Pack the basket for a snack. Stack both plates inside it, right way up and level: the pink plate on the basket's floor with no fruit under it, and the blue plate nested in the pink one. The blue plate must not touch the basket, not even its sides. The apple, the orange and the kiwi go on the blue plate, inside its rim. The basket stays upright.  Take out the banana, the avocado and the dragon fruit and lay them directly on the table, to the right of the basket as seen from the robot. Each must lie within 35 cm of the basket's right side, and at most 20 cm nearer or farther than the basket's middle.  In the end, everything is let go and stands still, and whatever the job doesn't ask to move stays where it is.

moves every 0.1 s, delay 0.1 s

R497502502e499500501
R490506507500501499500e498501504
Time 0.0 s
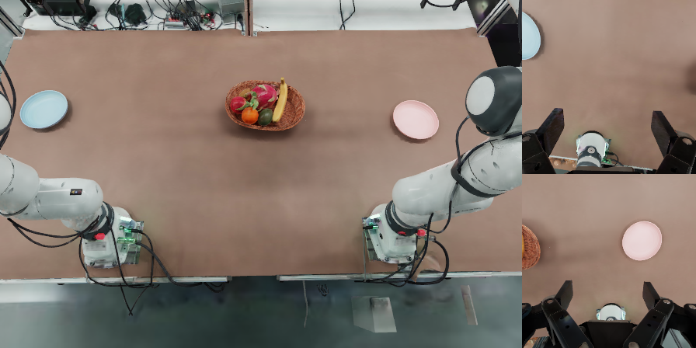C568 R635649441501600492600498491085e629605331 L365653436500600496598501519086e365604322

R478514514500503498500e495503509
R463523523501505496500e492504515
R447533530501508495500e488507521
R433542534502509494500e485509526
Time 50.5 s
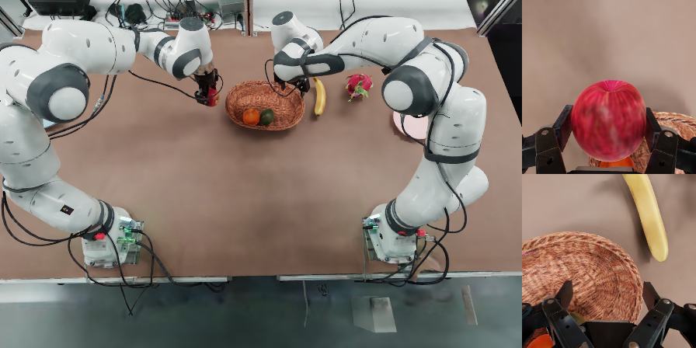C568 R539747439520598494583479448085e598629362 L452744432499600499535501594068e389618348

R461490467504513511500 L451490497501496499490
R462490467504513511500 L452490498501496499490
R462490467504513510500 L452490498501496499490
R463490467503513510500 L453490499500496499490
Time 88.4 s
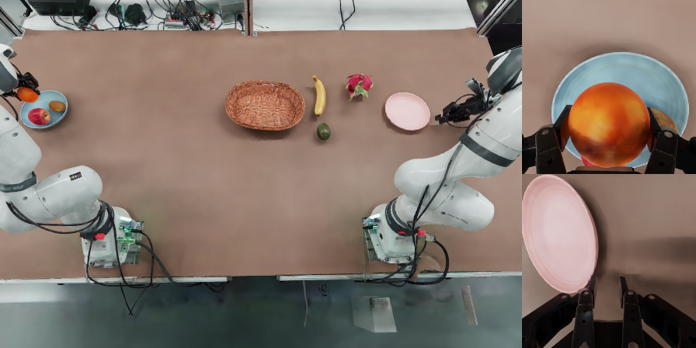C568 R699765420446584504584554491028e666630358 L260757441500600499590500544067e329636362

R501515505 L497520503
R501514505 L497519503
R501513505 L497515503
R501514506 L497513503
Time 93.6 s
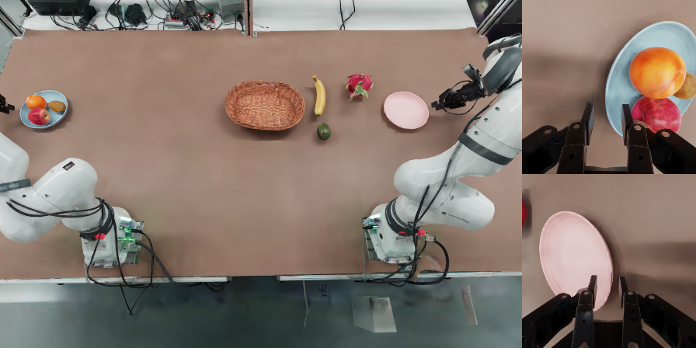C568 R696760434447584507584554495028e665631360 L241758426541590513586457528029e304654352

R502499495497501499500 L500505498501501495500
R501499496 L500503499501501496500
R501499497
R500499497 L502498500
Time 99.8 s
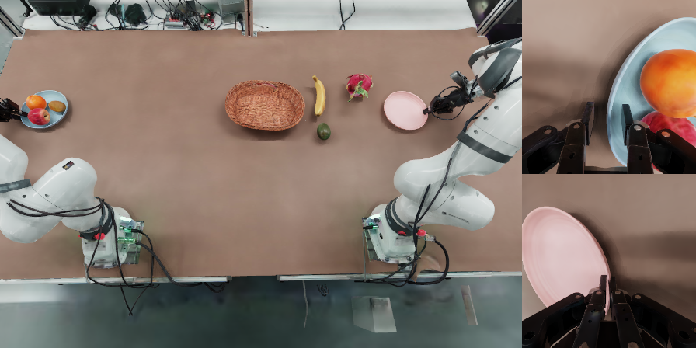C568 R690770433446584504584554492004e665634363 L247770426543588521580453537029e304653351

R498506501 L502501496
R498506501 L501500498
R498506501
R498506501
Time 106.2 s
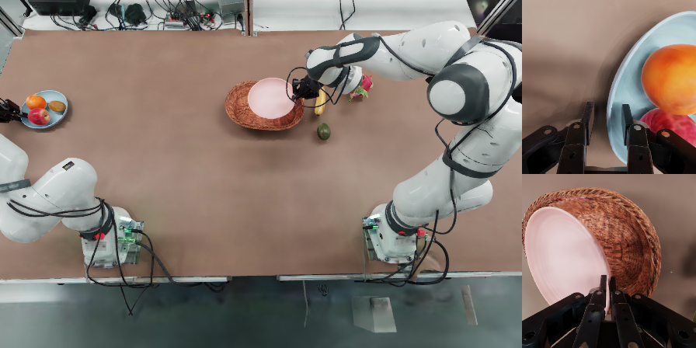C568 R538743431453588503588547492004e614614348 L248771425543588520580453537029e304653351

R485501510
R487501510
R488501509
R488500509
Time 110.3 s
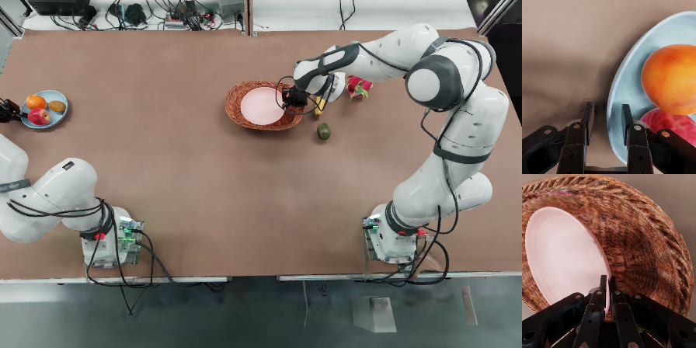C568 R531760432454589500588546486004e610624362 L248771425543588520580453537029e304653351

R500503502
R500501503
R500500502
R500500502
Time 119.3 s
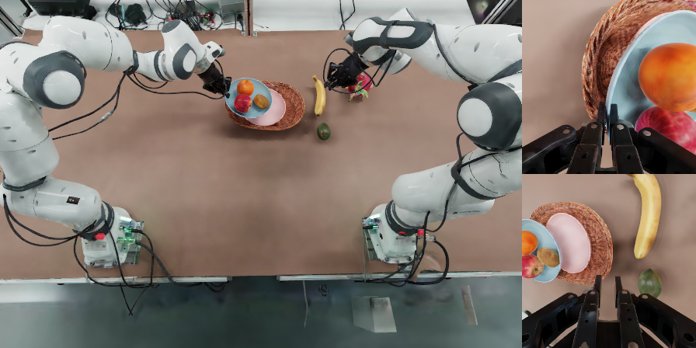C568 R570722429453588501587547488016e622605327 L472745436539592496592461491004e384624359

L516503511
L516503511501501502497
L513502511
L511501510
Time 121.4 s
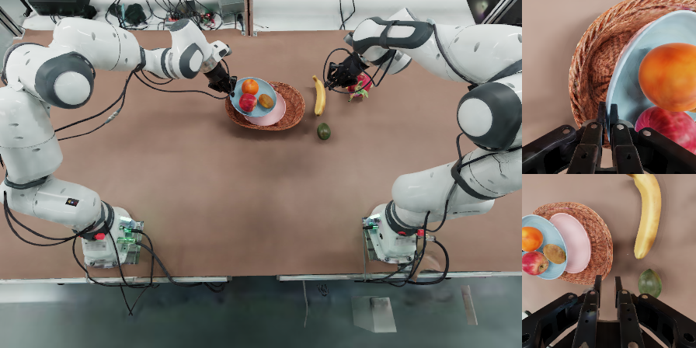C568 R569722430453588501587547488016e622605327 L476747438538593496592462490004e387627361

hold
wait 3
L507503499500500499497
L513507498
L520510497500499497497
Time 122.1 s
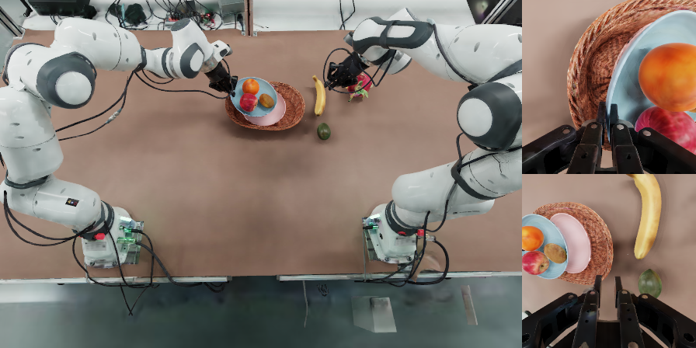C568 R569722430453588501587547488016e622605327 L477747438538593496592462490004e387628361

L524513498500499497497
L524515499501499496497
L524516500501499496497
L519515501501498496497
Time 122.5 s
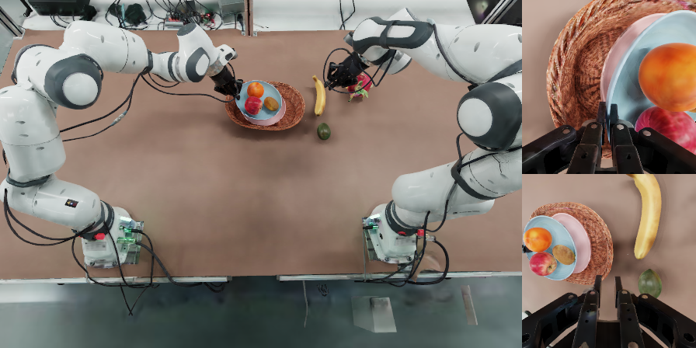C568 R569722430453588501587547488016e622605327 L482751437539592496592461490004e389631363

L514514502501498496497
L510512502501498496497
L507510502501499496497
L507509502501499496497
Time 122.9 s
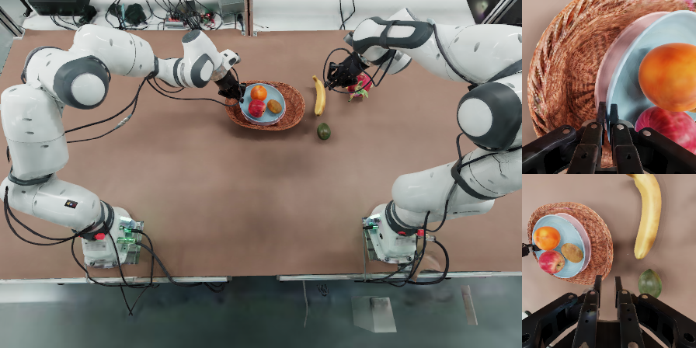C568 R569722430453588501587547488016e622605327 L485756437540592496591460491004e391634365

L507507501501499496497
L507506501501500496497
L507506501500500496497
L507506501500500497497
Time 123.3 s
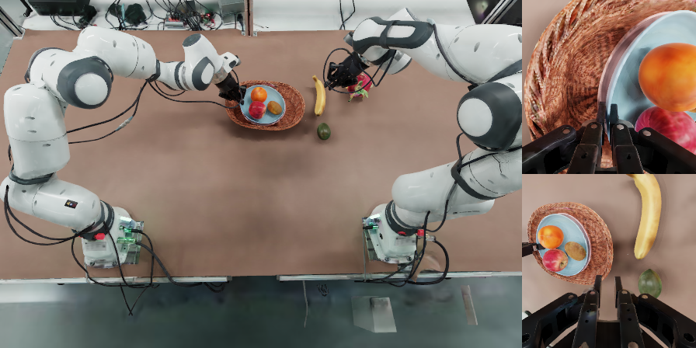C568 R569722430453588501587547488016e622605327 L485759437540591497591459492004e392636367

L507505501501500497497
L507503501501501497497
L506500501501501497497
L506499501501501497497
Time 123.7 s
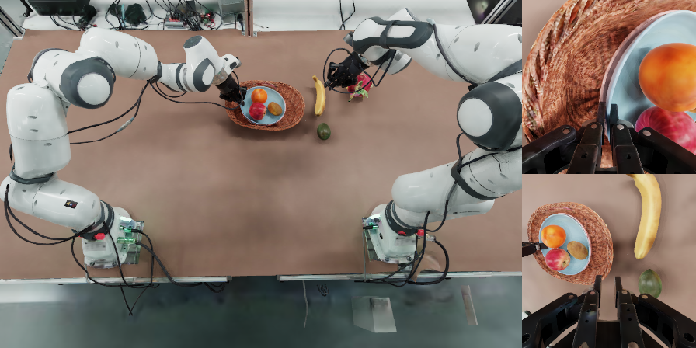C568 R569722430453588501587547488016e622605327 L486761437541591496591459493004e392637367

L505499500501501497497
L505499500501501497497
L505498500501501497497
L505498500501501497497
L505498500501501497497
L505499500501501497497
L505499500501501497497
L505499500501501497497
L504499500501501497497
L504498500501501497497
L503499499
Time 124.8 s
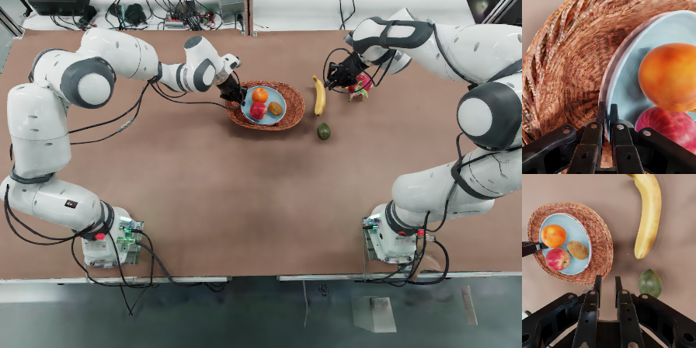C568 R569722430453588501587547488016e622605327 L487761437541591497591459492004e392637368

L502499499
L501499499
L501498499
L501498499
L501498499
L501498499
L501498499
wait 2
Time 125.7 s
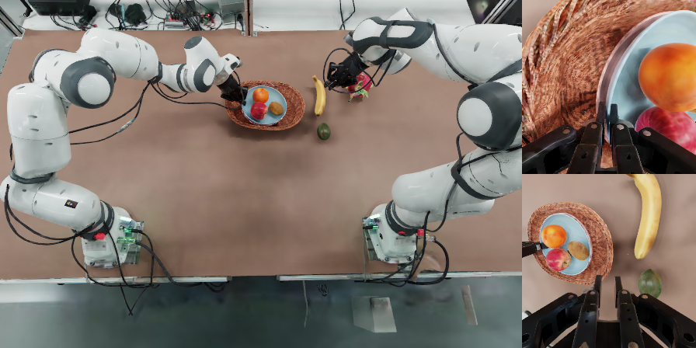C568 R569722430453588501587547488016e622605327 L487760437542591497590458491004e392638368

hold
L498501499
L499501498
L499500498
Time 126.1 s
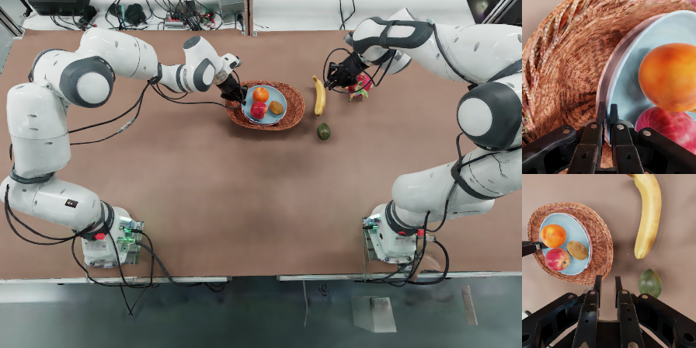C568 R569722430453588501587547488016e622605327 L487760437543590497590456491004e392638368

L499500498
L499500498
L499500498500500501514
L499500498500500501513
L499500498500500501513
L498500498
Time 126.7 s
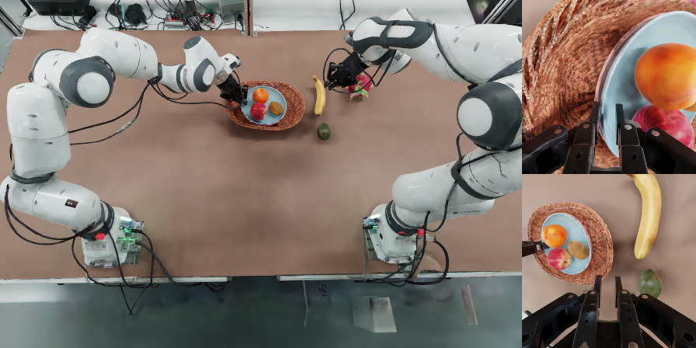C568 R569722430453588501587547488016e622605327 L488760437544590497589456491016e392638368

L498500498
L498500498
L498500498
L498500498
L498500498
L498500498
L498500498
L496496498
L494492499
L492488499
L490484499
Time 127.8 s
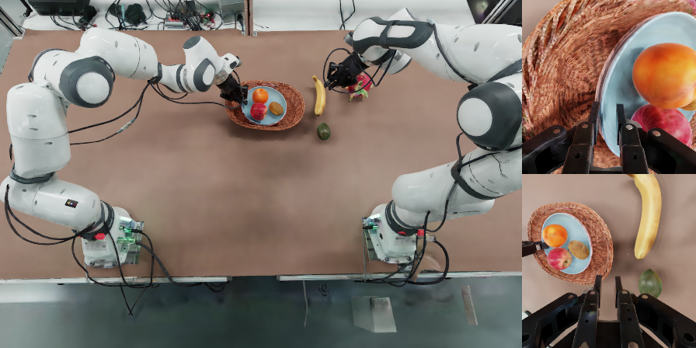C568 R569722430453588501587547488016e622605327 L488760437544590497589456491017e391637368

L484475499
L479467500
L474461501
L471457500
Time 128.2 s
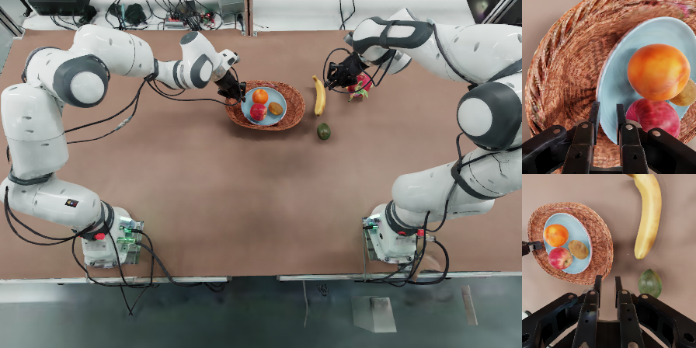C568 R569722430453588501587547488016e622605327 L486756438543590497590457491017e390635366

L469458500
L468460500
L468463500
L468464501
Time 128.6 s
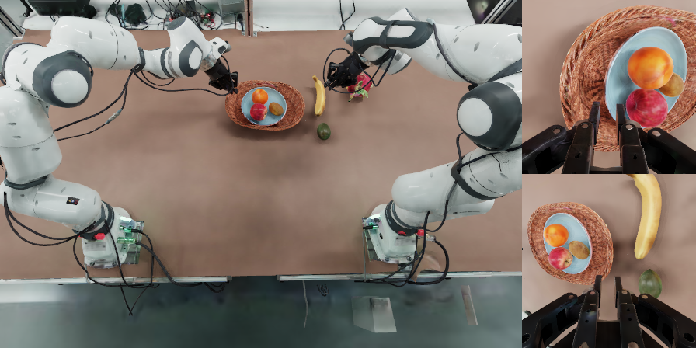C568 R569722430453588501587547488016e622605327 L477743440542590498590457492017e385626361

L478475499
L486485497
L494493495
L499498495
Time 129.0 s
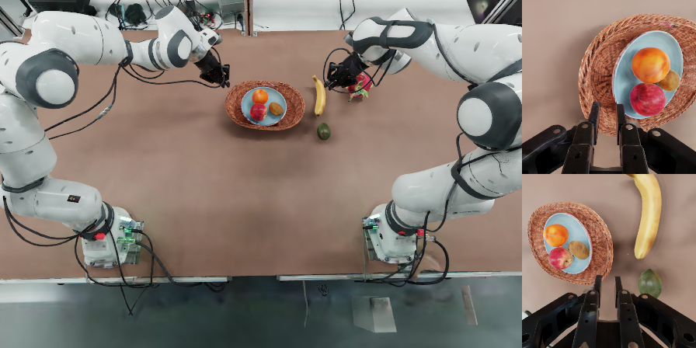C568 R569722430453588501587547488016e622605327 L471735441542591498590458492017e381622357

L499498497
L499497499
L499497500
L499497500
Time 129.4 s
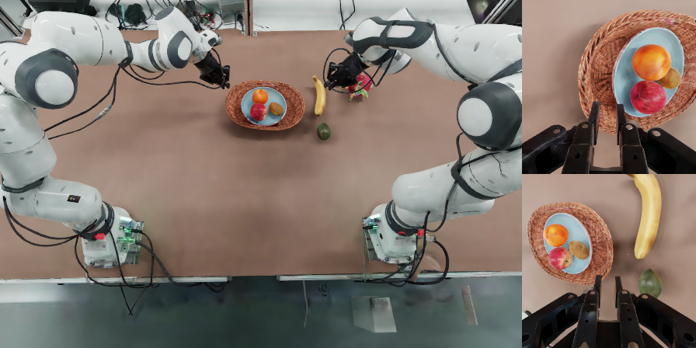C568 R569722430453588501587547488016e622605327 L471736440542591497590458492017e381622357

L499497500
L499497500
L499497500
L499497500
L498497500
L499498499
L499498499
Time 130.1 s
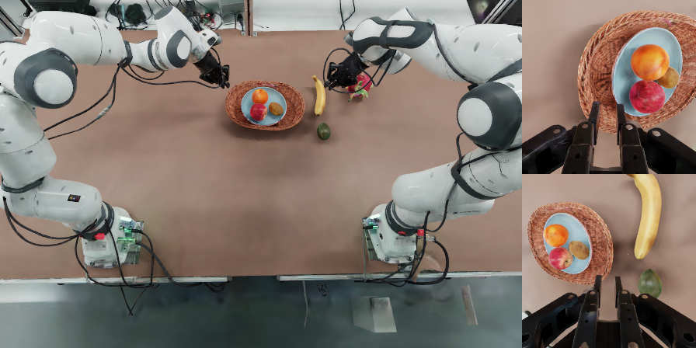C568 R569722430453588501587547488016e622605327 L471735440543590497590457491017e381622357

hold
hold
hold
hold
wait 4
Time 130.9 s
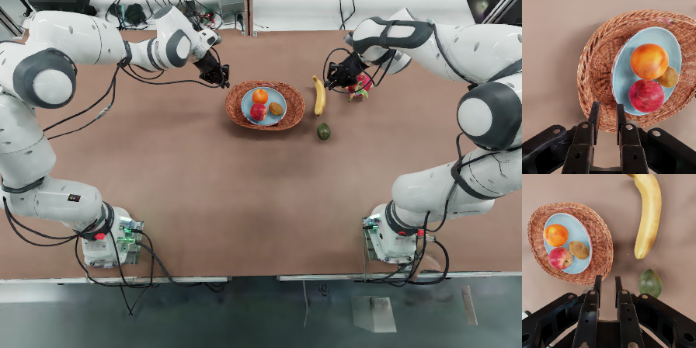C568 R569722430453588501587547488016e622605327 L471735440543590497590457491017e381622357

hold
hold
hold
hold
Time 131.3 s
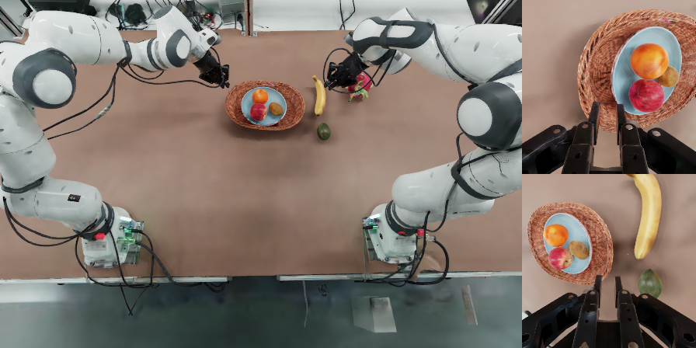C568 R569722430453588501587547488016e622605327 L470735440543590497590457491017e381621357

hold
hold
hold
hold
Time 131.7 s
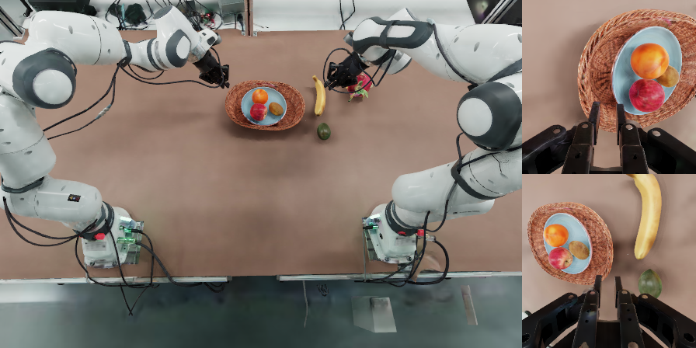C568 R569722430453588501587547488016e622605327 L470735440543590497590457491017e381621357

done
